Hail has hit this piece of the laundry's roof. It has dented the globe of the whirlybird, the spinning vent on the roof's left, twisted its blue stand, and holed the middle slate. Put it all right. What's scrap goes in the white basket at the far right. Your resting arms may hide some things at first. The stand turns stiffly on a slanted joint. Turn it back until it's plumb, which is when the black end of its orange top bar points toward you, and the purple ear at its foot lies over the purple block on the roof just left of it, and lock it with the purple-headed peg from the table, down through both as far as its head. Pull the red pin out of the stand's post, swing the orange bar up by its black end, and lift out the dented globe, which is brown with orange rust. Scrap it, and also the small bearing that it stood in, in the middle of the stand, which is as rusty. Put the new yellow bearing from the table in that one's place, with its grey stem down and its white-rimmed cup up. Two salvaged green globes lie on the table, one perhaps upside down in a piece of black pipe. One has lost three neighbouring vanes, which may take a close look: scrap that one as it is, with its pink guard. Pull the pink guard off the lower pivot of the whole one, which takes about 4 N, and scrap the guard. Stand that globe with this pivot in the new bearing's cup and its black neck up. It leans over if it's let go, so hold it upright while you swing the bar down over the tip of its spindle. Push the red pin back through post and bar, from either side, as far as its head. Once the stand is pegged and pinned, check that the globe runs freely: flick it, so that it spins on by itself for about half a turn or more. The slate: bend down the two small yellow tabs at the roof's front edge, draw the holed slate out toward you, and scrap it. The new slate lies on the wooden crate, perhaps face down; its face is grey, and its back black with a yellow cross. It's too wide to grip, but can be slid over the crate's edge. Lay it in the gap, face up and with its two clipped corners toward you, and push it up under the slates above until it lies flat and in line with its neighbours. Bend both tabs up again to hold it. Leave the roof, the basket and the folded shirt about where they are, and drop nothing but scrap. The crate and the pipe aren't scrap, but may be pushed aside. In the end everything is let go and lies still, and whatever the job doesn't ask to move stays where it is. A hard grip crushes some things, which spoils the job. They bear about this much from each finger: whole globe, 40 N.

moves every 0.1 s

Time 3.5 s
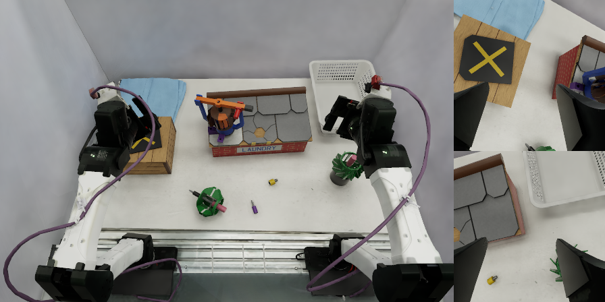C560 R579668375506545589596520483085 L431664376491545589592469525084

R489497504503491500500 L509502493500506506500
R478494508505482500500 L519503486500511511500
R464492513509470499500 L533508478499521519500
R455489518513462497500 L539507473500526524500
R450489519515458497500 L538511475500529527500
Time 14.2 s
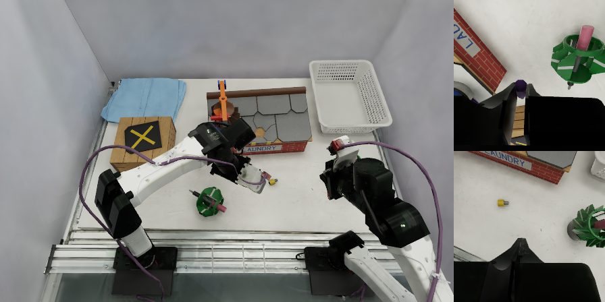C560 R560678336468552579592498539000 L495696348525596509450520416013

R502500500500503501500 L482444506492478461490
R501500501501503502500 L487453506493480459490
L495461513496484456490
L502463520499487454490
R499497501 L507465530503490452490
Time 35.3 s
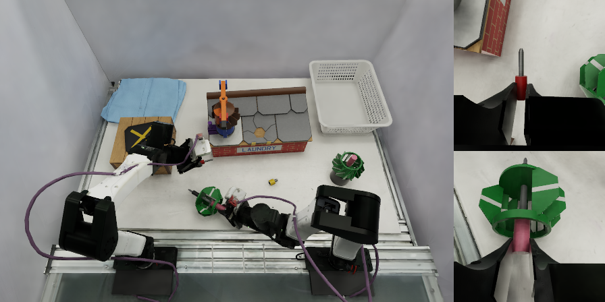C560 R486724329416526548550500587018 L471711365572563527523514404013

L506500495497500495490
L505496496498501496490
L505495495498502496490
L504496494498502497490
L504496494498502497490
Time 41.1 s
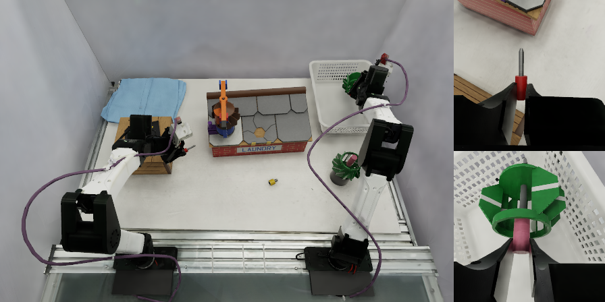C560 R622713446524549584587528460018 L457707375567562542545511411013

R500503499
hold
hold
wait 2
R499499500500500500524 L512508496499505500490
R499499500500500500524 L524516491498510500490
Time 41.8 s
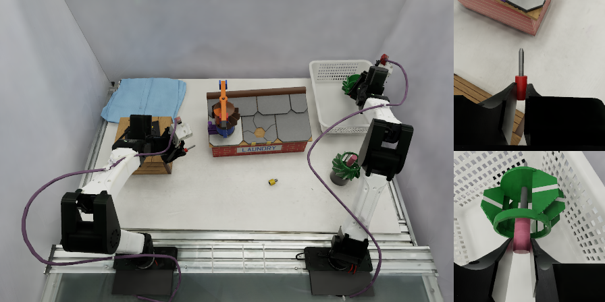C560 R622714445524549584587527459030 L457707375567562542545512411013

R499499500500500500521 L544533482496519500490
L559550473492525500490
R495484494503497497500 L561558468490527500490
R491469487506495495500 L556554469492525499490
R476455475513486488500 L541544477495519498490
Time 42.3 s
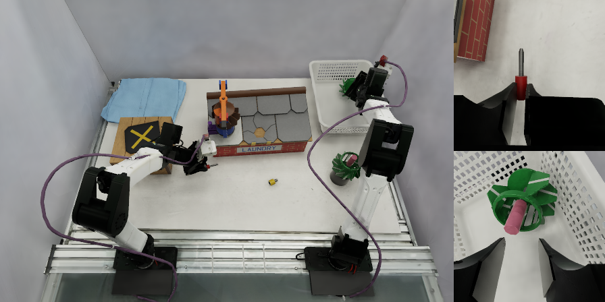C560 R622715444524549584588526460041 L475722367573565518521503402013

R463437467521479481500 L531537483498515498490
R452427468529473477500 L518528489499509498490
R445425474533469475500 L511522491499507499490
R437433477533467474500 L507517492499505499490
R433443474531467474500 L506516491498504499490
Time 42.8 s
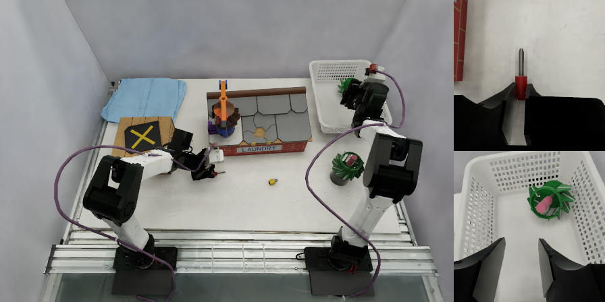C560 R609699430509525596599512487041 L481732364575565510512502401013

R431448469529468474494 L505514490497504499490
R430447466530468474494 L504512489497504499490
R429445463531469474500 L504509490497504499490
R428447460531469473500 L504508490497504499490
R428452457530469473500 L504508489497503499490
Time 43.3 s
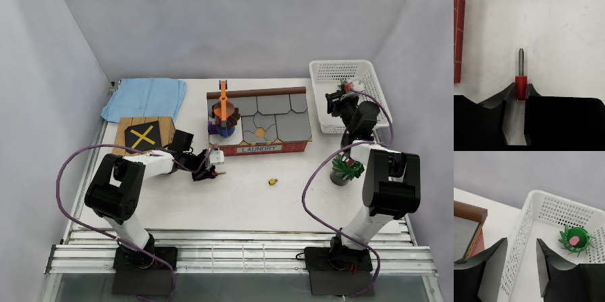C560 R583684418474496597594478524036 L481734364575565510511502401013

R429458455529470473500 L504508489497503499490
R430464453528471473500 L503507490497503500490
R431470452528471473500 L502504493498502500490
R432476451527472473500 L501503496
R434480450527472473500 L500503497
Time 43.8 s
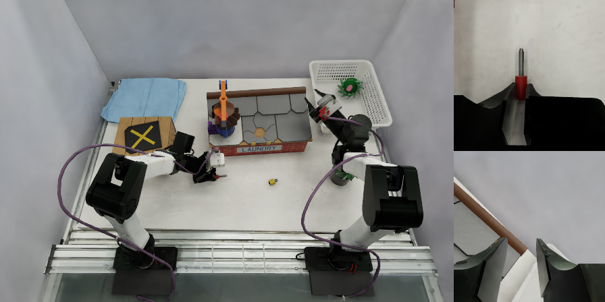C560 R559671404440480577570441539036 L482735362576564507508501400013

R435485450527473474500 L500502497
R436489450527473474500 L499502497
R437495451526473475500 L499503498
R438499452526473475500 L498503498
R439504453526473476500 L498502498
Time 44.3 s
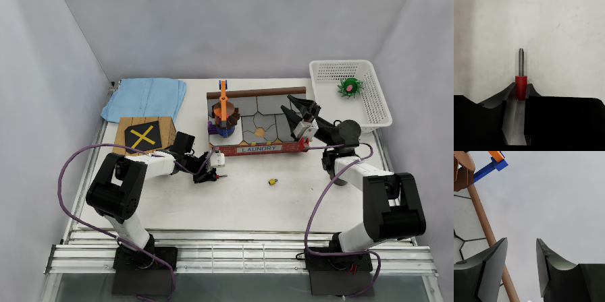C560 R535664388414480546536412529036 L483735362576564507508501400013

R439507455525473477500 L498502498
R438510458523473478500 L498502498
R436509460523472479500 L498502498
R437507465520474482500 L498502498
R439509468515476484500 L498502498
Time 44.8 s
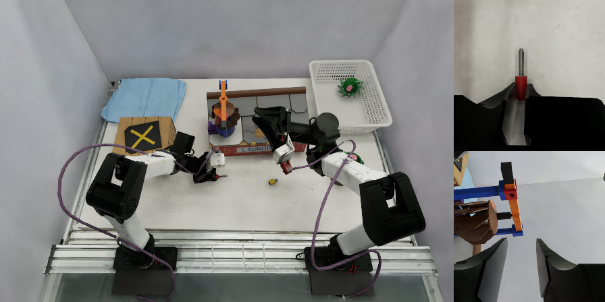C560 R513662376401491514510401505036 L483735362576564507508501400013

R451514477507483488500 L499502498
R461518485500488491500 L499502498
R477524494494493493500 L499502498
R487524498492496494500 L498502498
R494519500492498495500 L499502498
